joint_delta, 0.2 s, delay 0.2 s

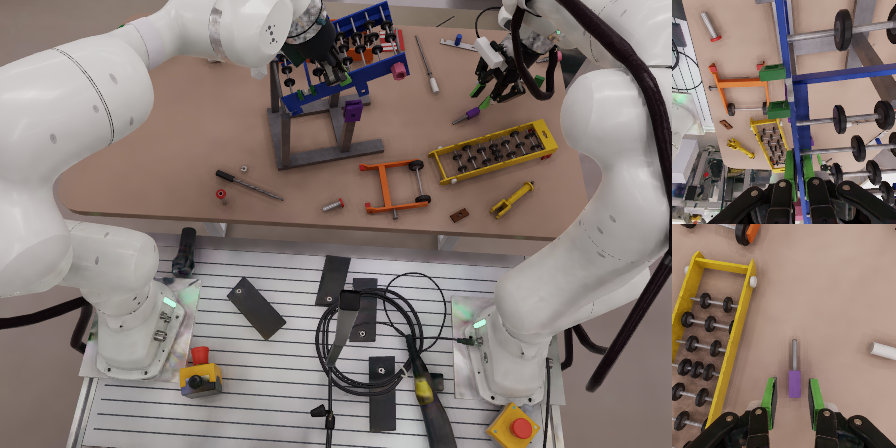R joints 21 7 -22 -121 27 112 -135, 496 -331 70, -23 39 -89, 86 50 0, 30. L joints -3 -22 -36 -127 -33 129 -129, 370 -10 267, 12 -41 -90, 96 27 1, 5. Camera -258 -27 1010, 40 1 -92, 6 -100 1

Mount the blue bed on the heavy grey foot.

L499490505490494499508495
